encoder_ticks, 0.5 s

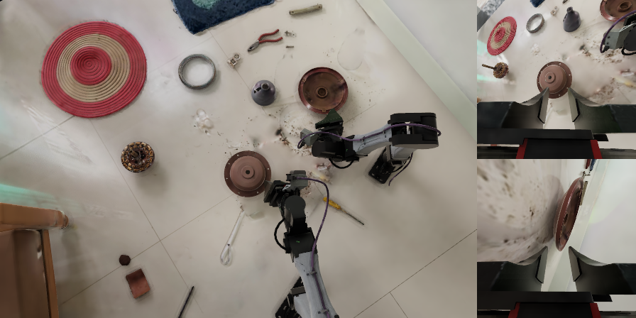R joints 35 96 25 9 61 -30, 272 -312 40, 68 -60 -42, 32 -28 91, 46. L joints -43 74 49 -2 -3 21, 303 56 194, 69 -57 -45, -72 -60 -34, 43. Camera 298 264 1391, 12 -17 -98, -81 -59 0
2444,3146,2332,2147,2747,1704,46,1558,2885,2602,2025,2016,2285,43

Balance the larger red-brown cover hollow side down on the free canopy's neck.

2391,3173,2323,2251,2712,1620,46,1556,2885,2607,2024,2013,2287,44
